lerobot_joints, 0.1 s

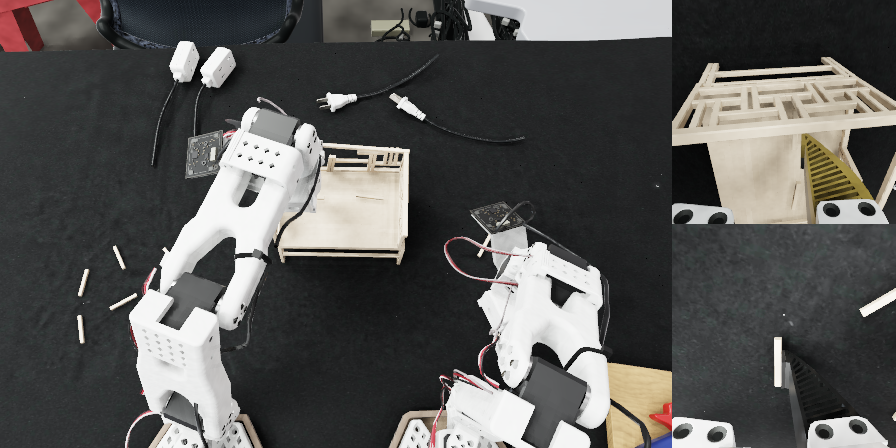R joints 31 -13 48 56 -39, 126 -195 14, -2 1 -100, 31 -95 -2, 3. L joints 20 20 -24 82 22, 254 20 86, 19 -7 -98, 98 -4 19, 11. Camera -10 -7 545, 43 -1 -90, -1 -100 0
{"right_j1.pos": 31.2, "right_j2.pos": -12.7, "right_j3.pos": 47.8, "right_j4.pos": 56.2, "right_j5.pos": -39.4, "right_grip.pos": 2, "left_j1.pos": 20.5, "left_j2.pos": 20.1, "left_j3.pos": -23.6, "left_j4.pos": 82.0, "left_j5.pos": 22.0, "left_grip.pos": 10}

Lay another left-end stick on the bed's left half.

{"right_j1.pos": 23.1, "right_j2.pos": -21.7, "right_j3.pos": 44.1, "right_j4.pos": 67.3, "right_j5.pos": -41.6, "right_grip.pos": 0, "left_j1.pos": 26.5, "left_j2.pos": -3.8, "left_j3.pos": 5.5, "left_j4.pos": 79.4, "left_j5.pos": 21.8, "left_grip.pos": 11}
